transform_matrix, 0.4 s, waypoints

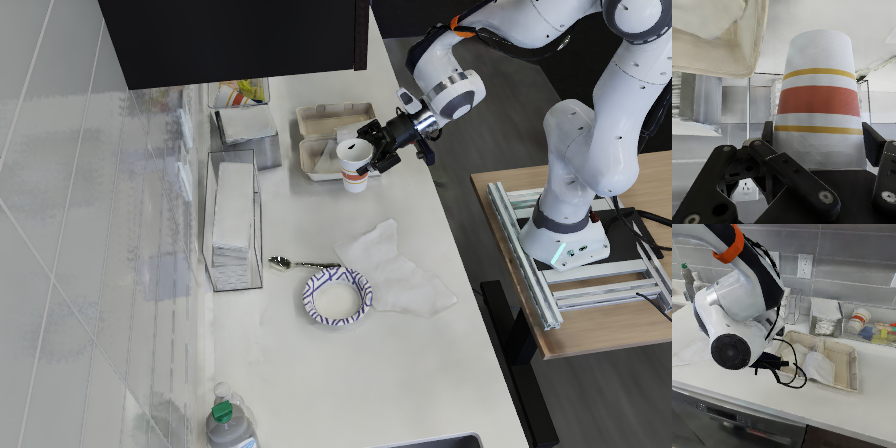R 487 -153 311, 87 17 -46, -18 98 2, 79. Camera 651 839 1284, -8 -63 -77, -99 12 0
matrix: -0.458 -0.183 0.870 0.487 -0.069 0.983 0.171 -0.153 -0.886 0.018 -0.463 0.311; gripper: 0.079

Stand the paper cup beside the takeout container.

matrix: -0.604 -0.403 0.688 0.498 0.061 0.837 0.543 0.018 -0.795 0.370 -0.481 0.310
